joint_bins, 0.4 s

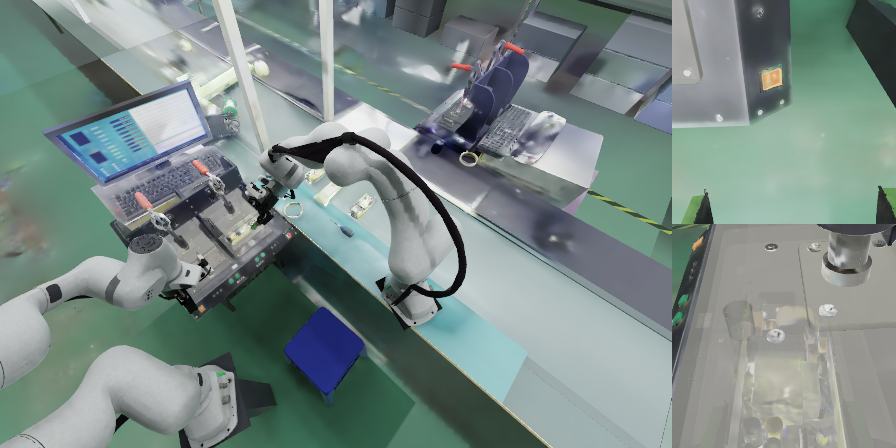R joints 14 46 11 -99 72 119 -138, 514 65 57, -29 86 -43, 95 32 0, 61. L joints -50 -39 42 -171 43 125 24, 262 346 112, -6 18 -98, -94 -35 -1, 88. Camera -204 11 1035, 47 -24 -85, -45 -89 0

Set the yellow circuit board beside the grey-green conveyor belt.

127 128 129 128 127 129 128 61 128 128 128 128 128 128 128 254
